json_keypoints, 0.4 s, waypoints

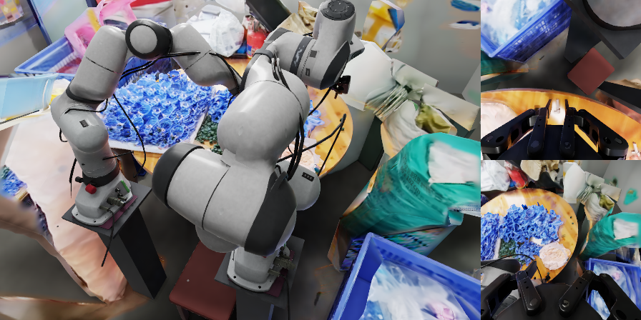R 354 -358 408, 50 3 -87, 1 -100 -2, 88. L 242 -238 18, -2 0 -100, -67 74 2, 32. Camera -492 -427 920, 66 26 -71, 37 -93 0
{"right": {"points": [293.7, -361.0, 511.8, 353.1, -303.7, 409.2, 354.5, -412.0, 406.7]}, "left": {"points": [245.1, -238.3, 138.4, 224.7, -219.0, 18.9, 259.7, -257.2, 17.9]}}

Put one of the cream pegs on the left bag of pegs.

{"left": {"points": [244.3, -239.7, 135.4, 226.0, -221.2, 15.5, 261.1, -258.9, 15.4]}}
